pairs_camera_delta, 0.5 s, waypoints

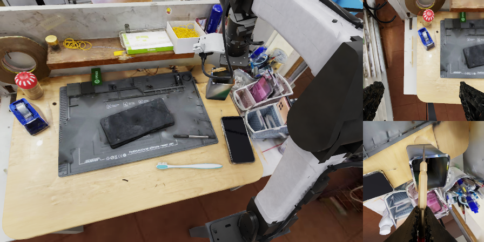R 142 -155 571, 10 29 95, 17 -95 27, 9. L -362 -22 233, -27 0 96, 95 -16 26, 94. Camera 565, 13 -49 -86

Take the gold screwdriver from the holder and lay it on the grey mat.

R: position x=-33 y=+29 z=-3 rotation rx=+4.7 ry=-7.2 rz=+27.3 grip=-9 | L: position x=+0 y=+0 z=+0
